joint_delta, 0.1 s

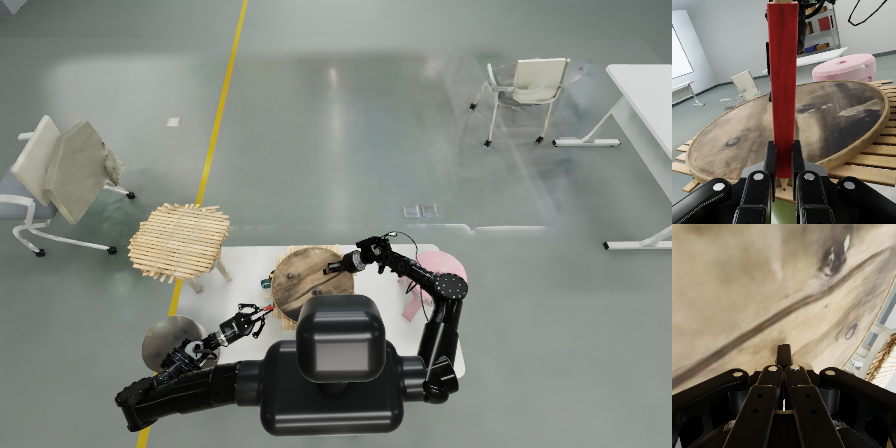R joints 73 -22 12 69 -45 44 -11, 400 12 286, 6 71 -70, -30 68 67, 0. L joints 13 57 -53 -94 -38 -52 27, 256 209 306, 51 -86 0, -83 -49 -28, 13. Camera -95 5 1431, 52 -3 -85, -2 -100 2

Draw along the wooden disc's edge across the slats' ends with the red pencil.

R498501497499499500497500 L514506497485515505487487
